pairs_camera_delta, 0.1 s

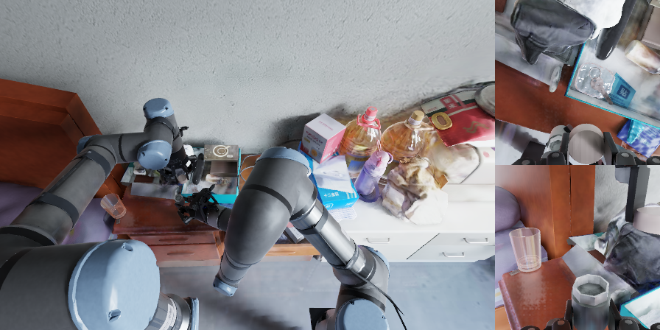R -252 140 967, -82 -18 55, 51 -67 54, 33. L -236 46 928, 2 64 77, 95 -25 18, 35. Camera 1299, -2 -64 -77

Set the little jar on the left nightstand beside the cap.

R: position x=-18 y=+5 z=+6 rotation rx=-0.1 ry=+0.2 rz=+0.0 grip=-33 | L: position x=+2 y=-13 z=+5 rotation rx=+0.1 ry=+0.0 rz=+0.1 grip=-35
